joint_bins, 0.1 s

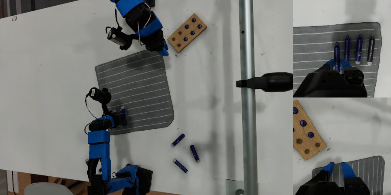R joints -28 -22 35 50 -16, -114 -117 90, -23 38 -90, -18 89 42, 14. L joints -20 15 5 67 90, 56 89 43, 1 -6 -100, 99 17 0, 12. Camera -263 -25 665, 34 7 -94, -94 -1 -34

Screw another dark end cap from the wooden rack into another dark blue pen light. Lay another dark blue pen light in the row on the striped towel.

125 129 127 131 132 32 129 130 130 123 129 0
